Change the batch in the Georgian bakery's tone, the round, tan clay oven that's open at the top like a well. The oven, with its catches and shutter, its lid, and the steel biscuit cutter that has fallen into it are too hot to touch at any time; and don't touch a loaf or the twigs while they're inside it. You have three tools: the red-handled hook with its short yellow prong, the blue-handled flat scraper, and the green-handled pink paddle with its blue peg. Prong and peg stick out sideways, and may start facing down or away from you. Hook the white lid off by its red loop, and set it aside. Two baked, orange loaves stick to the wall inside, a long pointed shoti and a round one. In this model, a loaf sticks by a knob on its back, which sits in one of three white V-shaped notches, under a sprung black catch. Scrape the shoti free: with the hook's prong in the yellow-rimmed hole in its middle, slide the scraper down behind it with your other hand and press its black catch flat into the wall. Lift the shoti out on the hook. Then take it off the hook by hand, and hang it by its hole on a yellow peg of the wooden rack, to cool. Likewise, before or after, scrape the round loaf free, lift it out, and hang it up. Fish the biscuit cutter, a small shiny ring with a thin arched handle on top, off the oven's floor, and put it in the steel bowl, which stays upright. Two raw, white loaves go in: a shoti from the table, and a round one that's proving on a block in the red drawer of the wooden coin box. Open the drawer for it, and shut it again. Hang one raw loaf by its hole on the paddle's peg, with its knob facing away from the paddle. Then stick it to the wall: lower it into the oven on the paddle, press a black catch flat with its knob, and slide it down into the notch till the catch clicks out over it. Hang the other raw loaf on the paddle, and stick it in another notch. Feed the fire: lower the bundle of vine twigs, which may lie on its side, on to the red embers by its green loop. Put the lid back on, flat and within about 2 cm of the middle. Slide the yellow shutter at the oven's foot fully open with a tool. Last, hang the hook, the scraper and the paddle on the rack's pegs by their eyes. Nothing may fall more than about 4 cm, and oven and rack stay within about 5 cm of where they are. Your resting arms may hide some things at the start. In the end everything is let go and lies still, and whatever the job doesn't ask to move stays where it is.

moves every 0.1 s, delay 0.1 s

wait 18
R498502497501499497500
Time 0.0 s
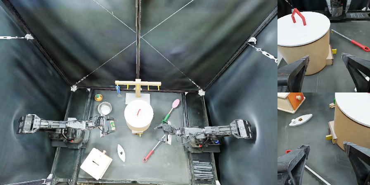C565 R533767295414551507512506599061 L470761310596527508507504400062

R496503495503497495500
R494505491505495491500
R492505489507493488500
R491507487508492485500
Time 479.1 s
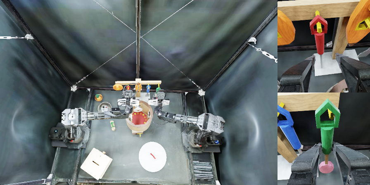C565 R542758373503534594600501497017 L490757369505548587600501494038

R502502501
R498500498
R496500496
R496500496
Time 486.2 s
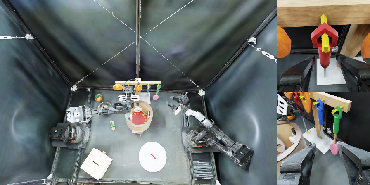C565 R560742348429535561565502576038 L488763380498549587600503501038

R510490477495490493500
R508491477495492494500
R508490478495493495500
R507491482495494496500
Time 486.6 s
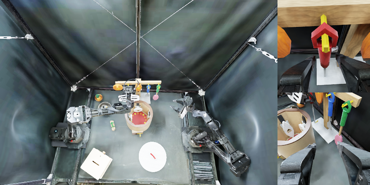C565 R564739340426544551557500582038 L488762380498549587600503501038

R503494489496496498500
R502495492496497499500
R501495492497497499500
R501495492497498499500
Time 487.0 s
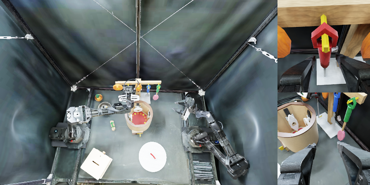C565 R566738336426549547553499585038 L488762380498549587600503501038

R500495492497498499500
R500496492497497499500
R499496495497498500500
R498497498
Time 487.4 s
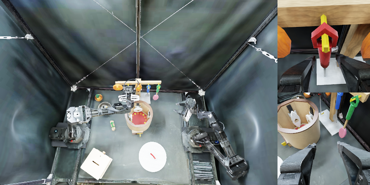C565 R567737334427552545552499586038 L488762380498549587600503501038

R497498500
R497501499498500502500
R497503499497500502500
R496504499497500502500
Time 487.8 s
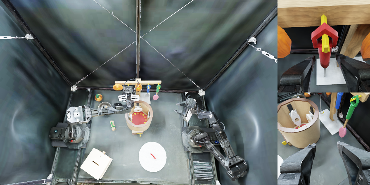C565 R567736333427551545552498586038 L488762380498549587600502501038

R497505500496500501500
R496504500496499501500
R496504499496499501500
R496504500496499502500
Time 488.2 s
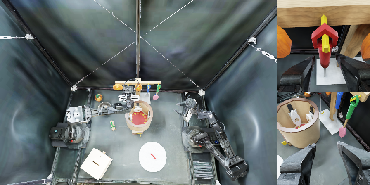C565 R567736333427552545552499586038 L488762380498549587600502501038

R496503500497500502500
R496504500497500501500
R496504500497499501500
R496504499497499502500
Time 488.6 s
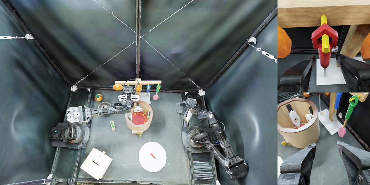C565 R567736334427552545552499585038 L488762380498549587600502501038

R496504499496499502500
R496504499496500501500
R497505500496500501500
R496504500497499501500
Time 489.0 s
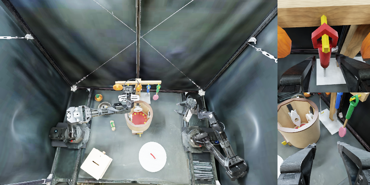C565 R568736334427552545552499585038 L488762380498549587600502501038

R495503499497499502500
R495503499497499502500
R496503499497499502500
R496503499497499502500
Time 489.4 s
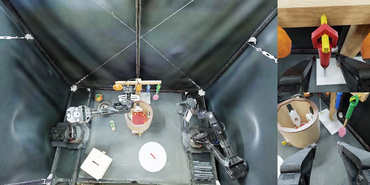C565 R567736333427552545552499586038 L488762380498549587600502501038

R496503499497499501500
R496504500497500501500
R496504499496499501500 L500500500500500499462
R495504499496499502500 L499501501500500500462
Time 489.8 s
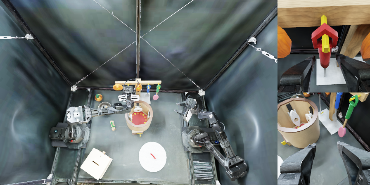C565 R568736334427552545552498585038 L488762380498549587600502501024

R495504499496499502500 L500500500500500500476
R496503500497499502500 L499501501500500500484
R496503500497499501500 L499501500500500500484
R496504500497500501500 L499501500500500500484
